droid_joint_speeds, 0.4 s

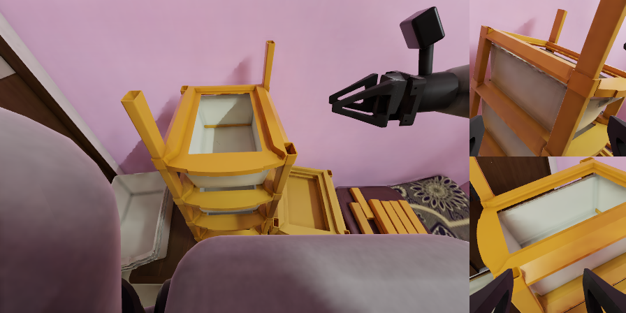R joints -109 99 -102 -125 85 7 -54, 344 -128 568, 29 92 -28, 91 -35 -21, 52. L joints -71 124 -118 -114 101 -46 -82, 239 333 475, 73 -67 14, -67 -68 29, 89. Torso joints 418. Base. Camera 64 59 721, 69 1 -72, 0 -100 -1

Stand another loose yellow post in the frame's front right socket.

[0.01, 0.07, 0.03, 0.22, -0.08, 0.13, -0.10, 0.42, 0.00, 0.00, 0.00, 0.00, 0.00, 0.00, 0.00, 0.00, 0.000, 0.000, 0.000, 0.000]
